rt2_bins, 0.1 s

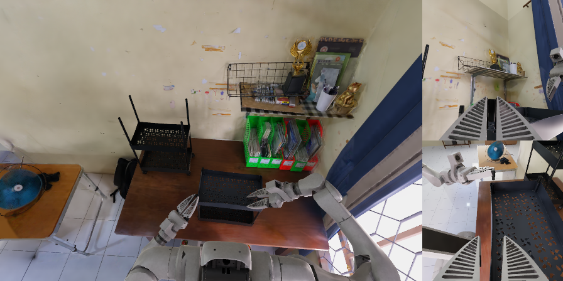R 335 -139 371, 1 71 -70, 100 -5 -3, 39. L 341 136 356, 74 -58 34, -61 -79 0, 13. Camera -103 43 1389, 62 3 -78, 7 -100 2

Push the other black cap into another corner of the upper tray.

0 128 128 128 128 128 128 171 126 127 126 128 127 129 255
